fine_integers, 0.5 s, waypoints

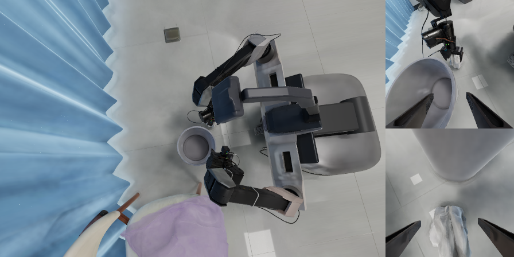R 196 -101 94, 10 16 -98, 88 -47 1, 93. L 203 103 292, 11 -52 -85, -96 17 -23, 54. Camera 340 125 1298, -2 -15 -99, -99 10 0
19579,-10078,9364,-26049,-15682,-2611,9324,20338,10290,29207,17402,-22034,7162,5375

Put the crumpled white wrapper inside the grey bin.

19468,-10352,5947,-26025,-15688,-2504,9378,21187,15521,33239,18765,-22159,6617,5511
